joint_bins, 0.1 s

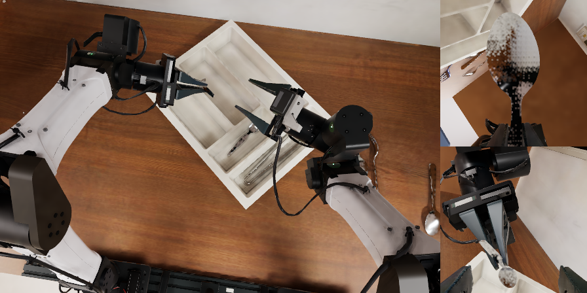R joints 13 100 49 54 -56 -19, 393 -13 256, 35 93 3, 87 -34 35, 53. L joints -3 112 85 -36 64 -80, 431 86 193, 17 -91 -39, 81 -10 58, 10. Camera 152 6 747, 26 4 -96, 15 -99 0

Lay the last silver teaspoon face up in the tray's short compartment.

129 132 131 131 126 128 148 127 126 123 141 128 117 0
